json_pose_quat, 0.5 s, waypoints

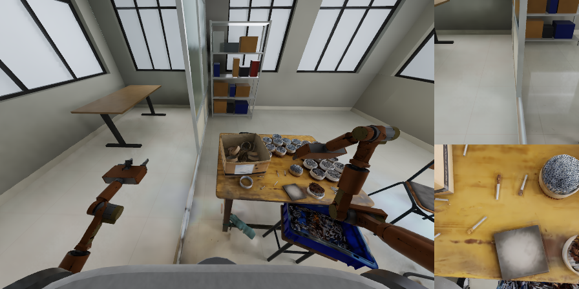R 567 -456 253, 47 0 -88, 0 -100 -1, 84. L 590 446 205, 99 -2 -16, -2 -100 -1, 84. Base. Camera 116 0 719, 77 0 -64, 0 -100 0
{"right": {"position": [0.567, -0.456, 0.253], "rotation": [0.003, -0.971, 0.003, -0.241], "gripper": 0.084}, "left": {"position": [0.590, 0.446, 0.205], "rotation": [0.003, 0.762, -0.011, 0.648], "gripper": 0.084}, "base": [0.000, 0.000, 0.000]}

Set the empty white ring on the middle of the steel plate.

{"base": [0.023, 0.009, 0.032]}
